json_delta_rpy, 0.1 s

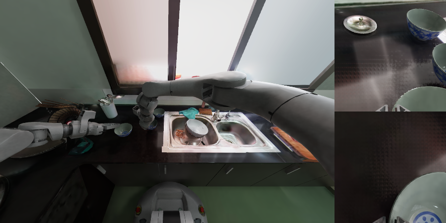R 540 184 73, 34 20 -92, 82 -54 19, 6. L 506 367 137, 67 -48 -57, -46 -87 20, 4. Base. Camera 54 25 615, 78 0 -62, 0 -100 0

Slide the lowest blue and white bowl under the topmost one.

{"right": {"position": {"x": 0.3, "y": 0.2, "z": -1.8}, "grip": 0.00}, "left": {"grip": 0.00}}
